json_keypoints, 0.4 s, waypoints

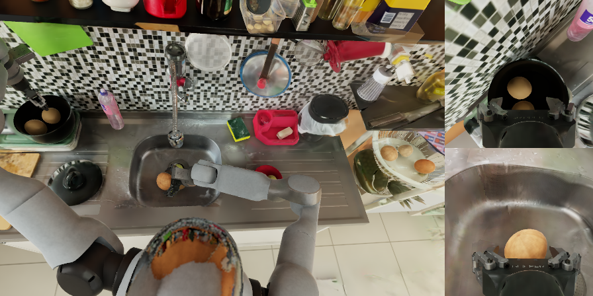R 380 234 22, 5 62 -79, 96 19 20, 95. L 461 720 303, 17 12 -98, -42 -89 -18, 84. Camera -2 -3 1113, 50 2 -87, 23 -97 11
{"right": {"points": [374.2, 160.4, 116.7, 324.6, 223.4, 10.5, 435.0, 245.0, 33.9]}, "left": {"points": [440.2, 705.4, 419.9, 438.9, 673.3, 293.1, 483.1, 765.7, 312.1]}}

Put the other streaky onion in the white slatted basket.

{"right": {"points": [375.1, 161.2, 115.9, 327.2, 223.8, 9.5, 434.6, 245.5, 32.9]}, "left": {"points": [440.2, 705.3, 419.9, 438.9, 673.1, 293.0, 483.1, 765.9, 312.1]}}
